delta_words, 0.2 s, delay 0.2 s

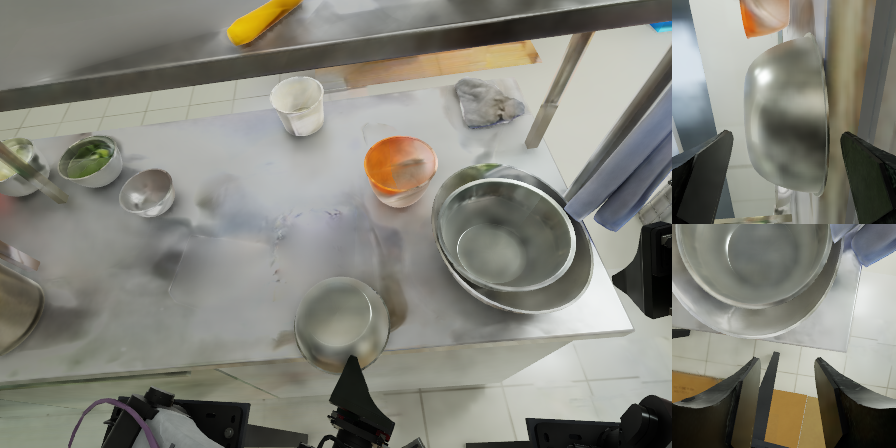R 318 452 179, -15 71 69, 98 0 21, 43. L -45 673 110, 40 7 92, -4 100 -7, 87. Camera 708, -10 85 52, 99 12 0

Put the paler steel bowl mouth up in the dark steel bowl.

R right 0 open 1 L left 10 up 23 away 28 ccw 6 tipleft 1 open 1
